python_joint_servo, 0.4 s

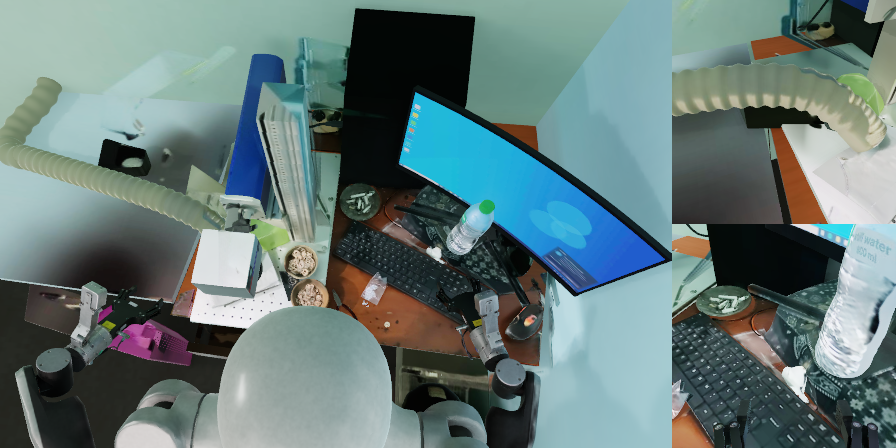R joints -46 19 30 -125 21 13 31, 345 -315 119, 88 32 -36, 36 -93 5, 69. L joints 53 24 -56 -117 -24 25 -58, 252 440 121, 75 -30 -60, -36 -93 2, 69. Camera 54 -30 1204, 37 2 -93, 8 -100 1
right.servo_j([-0.796, 0.337, 0.525, -2.185, 0.359, 0.234, 0.548])
right.gripper.move(0.069)
left.servo_j([0.919, 0.420, -0.978, -2.049, -0.412, 0.430, -1.012])
left.gripper.move(0.069)

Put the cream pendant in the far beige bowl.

right.servo_j([-0.838, 0.517, 0.481, -2.294, 0.251, 0.416, 0.599])
